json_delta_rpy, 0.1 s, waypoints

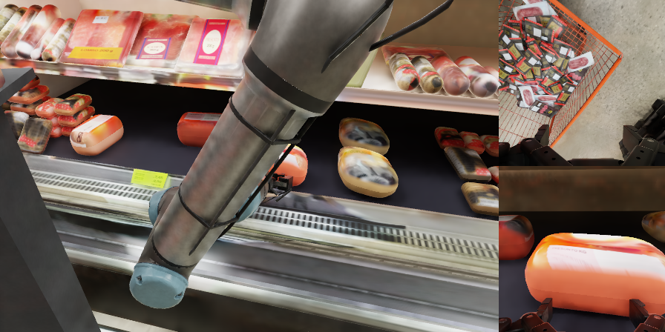R -426 -536 33, -32 -83 -46, -93 36 0, 88. L 379 312 796, 47 1 -88, 0 100 2, 87. Camera -295 124 508, -12 -82 -55, -99 14 0

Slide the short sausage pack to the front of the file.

{"right": {"position": {"x": -6.7, "y": -20.5, "z": -1.3}, "rotation": {"roll": -0.1, "pitch": -0.2, "yaw": 0.1}}}
